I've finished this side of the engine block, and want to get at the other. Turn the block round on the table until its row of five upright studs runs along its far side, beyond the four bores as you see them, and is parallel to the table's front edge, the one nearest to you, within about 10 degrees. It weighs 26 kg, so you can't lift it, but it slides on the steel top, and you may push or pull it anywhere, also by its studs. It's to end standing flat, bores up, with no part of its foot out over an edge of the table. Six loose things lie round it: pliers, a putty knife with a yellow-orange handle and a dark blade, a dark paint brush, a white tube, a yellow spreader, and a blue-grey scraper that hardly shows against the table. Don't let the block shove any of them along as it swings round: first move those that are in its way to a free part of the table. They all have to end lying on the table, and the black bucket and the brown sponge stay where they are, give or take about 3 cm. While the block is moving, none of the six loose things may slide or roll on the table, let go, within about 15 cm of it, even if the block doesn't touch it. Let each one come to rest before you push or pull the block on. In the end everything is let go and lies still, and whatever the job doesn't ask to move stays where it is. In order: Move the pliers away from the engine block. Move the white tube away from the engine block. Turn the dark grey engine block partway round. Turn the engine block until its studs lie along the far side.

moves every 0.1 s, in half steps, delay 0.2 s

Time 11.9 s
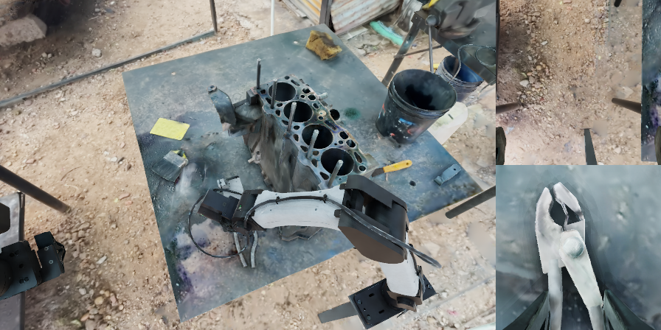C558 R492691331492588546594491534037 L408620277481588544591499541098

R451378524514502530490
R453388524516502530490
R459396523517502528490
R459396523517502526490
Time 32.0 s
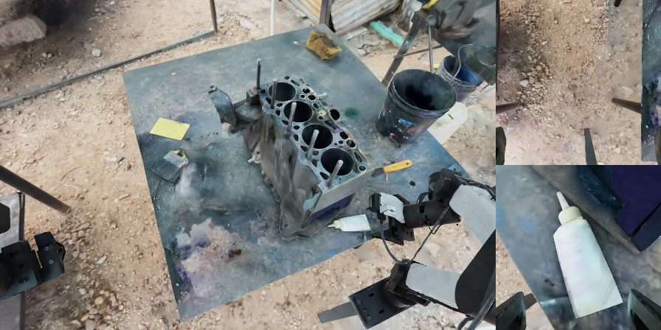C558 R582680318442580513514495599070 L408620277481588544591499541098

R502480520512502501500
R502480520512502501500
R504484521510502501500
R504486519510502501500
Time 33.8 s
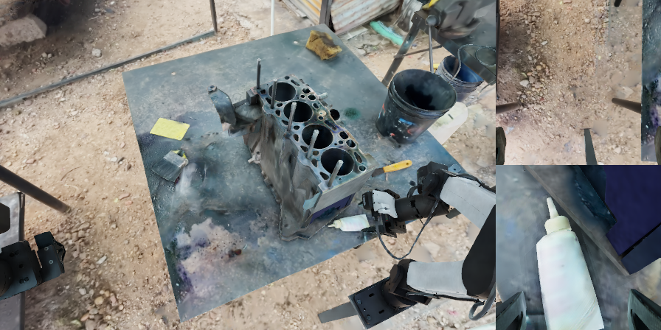C558 R578684323438578508501490600070 L408620277481588544591499541098

R482536484492490497500
R485532476488494499500
R487532472488498499500
R487530474490498497500
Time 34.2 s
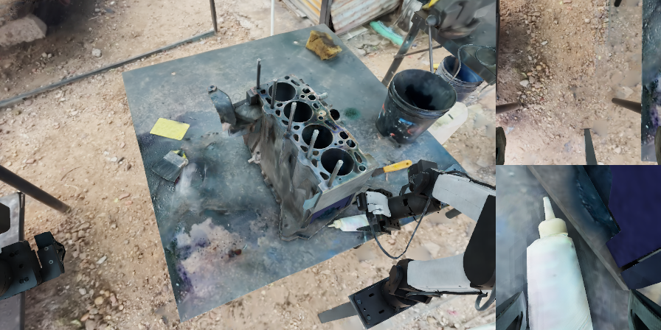C558 R576687325439579507496487599070 L408620277481588544591499541098

R485532474488498499500
R485532476488498499500
R485532474486498498500
R487526472488500499500
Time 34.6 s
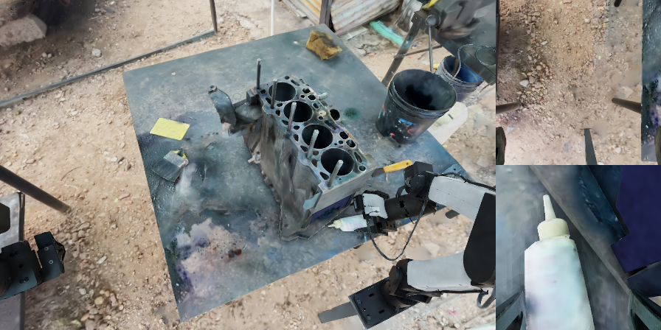C558 R575689325439579508495487599070 L408620277481588544591499541098

R491522473488500499500
R493518475488500499500
R495516477490498499500
R495516477490498499494
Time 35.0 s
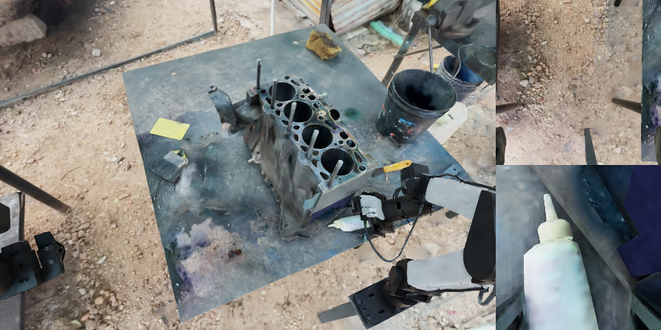C558 R574690325439579507496488599070 L408620277481588544591499541098

R495516477490498499494
R494514481492498497488
R497510488494498497488
R501508492496498498488
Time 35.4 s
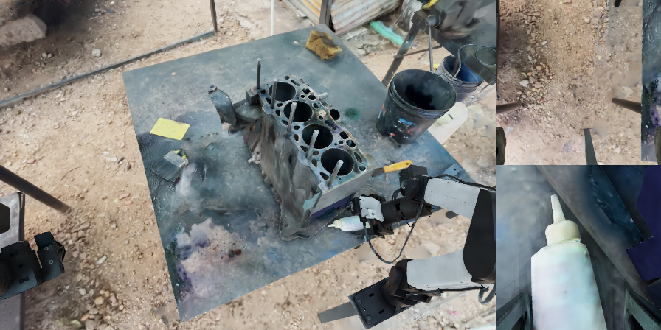C558 R574691323438579505495491599061 L408620277481588544591499541098

R503506494498498498488
R502506496499498496488
R504506499500498496488
R504506499500500496488
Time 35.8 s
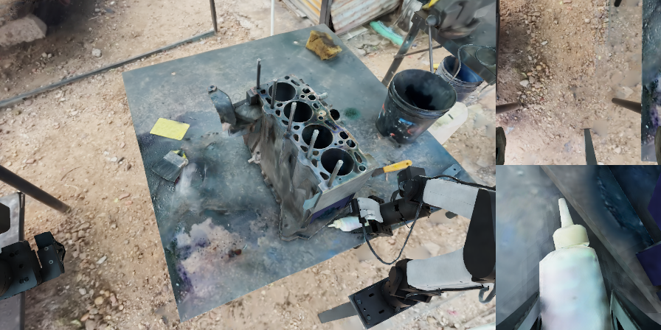C558 R573692322438579503495492600043 L408620277481588544591499541098

R504504499500500498488
R504504500500500498488
R504504500500500498494
R504504500500500498494
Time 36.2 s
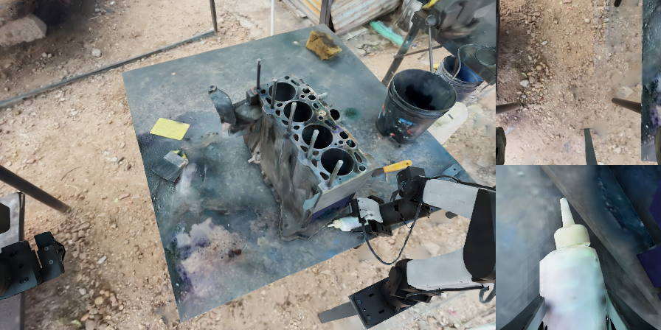C558 R573692322438578503495492600039 L408620277481588544591499541098

R504504500500500498494
R504504500500500498504
R504504500
R504504500
R504504500
R504504500
R504504500
R504504500
R504504500
R504504500
R504504500
R504504499
R504504500
R514482500500502498500
R524460499500506498500
R539446509504510497500
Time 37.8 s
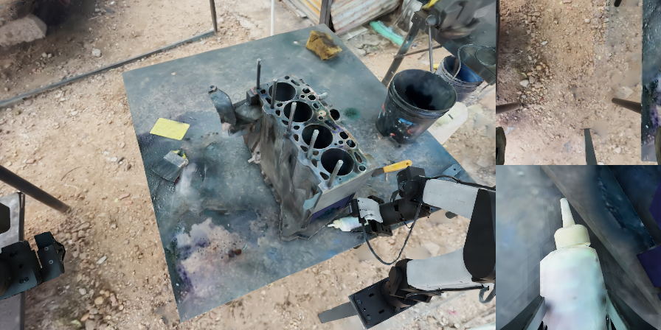C558 R573692322438579503495493600039 L408620277481588544591499541098

R548434534514512498500
R562442552516518500500
R571454559514524500500
R564464554512522501500
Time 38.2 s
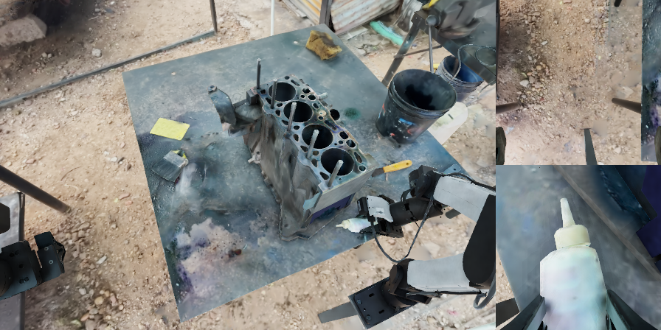C558 R580685321440580504502497600039 L408620277481588544591499541098

R564472552508524501500
R568474555508526503500
R566476554508526503500
R565478560508530503500
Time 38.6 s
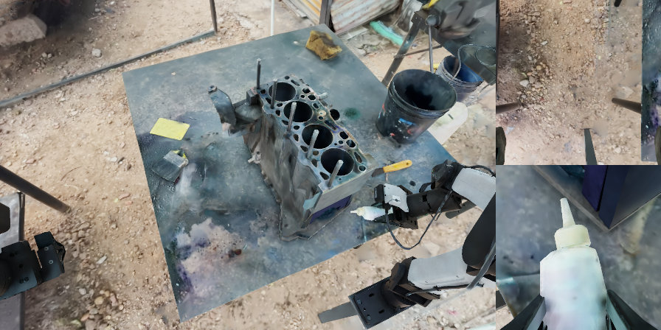C558 R591683329443581514516495599039 L408620277481588544591499541098

R566480567508536501500
R561480564508536503500
R555486561505538505500
R550492556505538507500
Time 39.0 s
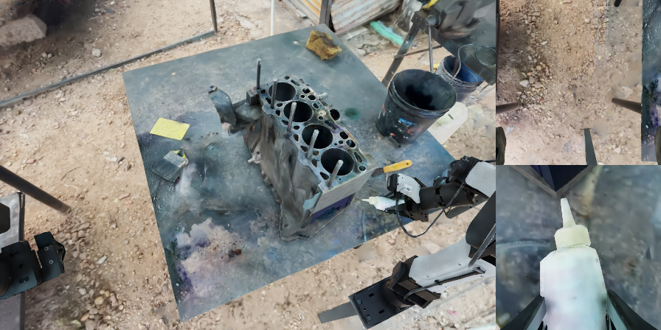C558 R601683336447582522529493595039 L408620277481588544591499541098

R539490547505532507500
R528496536503522508500
R520500531505514507500
R519504528507510507500
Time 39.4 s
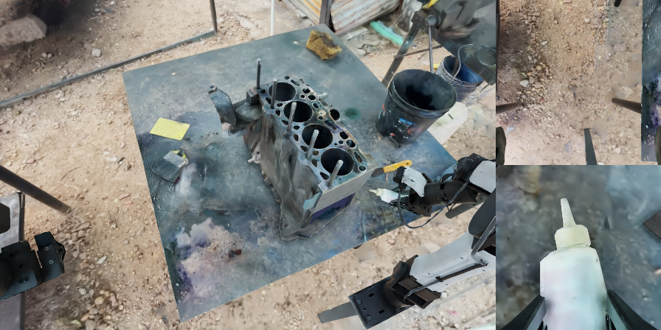C558 R606686341450582529542494591039 L408620277481588544591499541098

R513494524507508505500
R510494517507508507500
R508494517507506505500
R506500513507506507500
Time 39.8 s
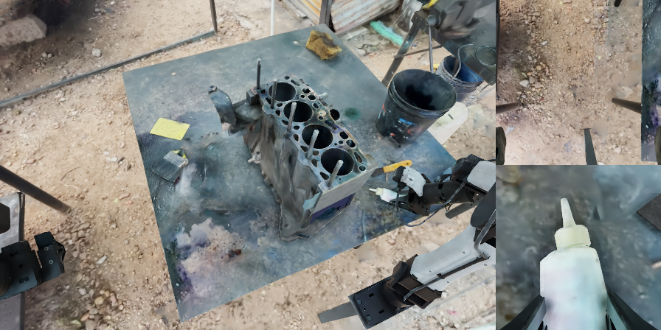C558 R608689343451582530544494590039 L408620277481588544591499541098

R503502510505506507500
R501504506505506509500
R499502506505506509500
R500500504503506508500
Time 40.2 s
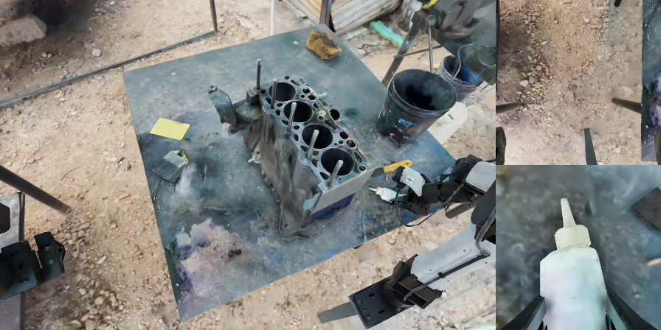C558 R609691344452582531544492590039 L408620277481588544591499541098

R500500500501504508500
R500498500501504506500
R500498500501504506500
R500498500501504506526
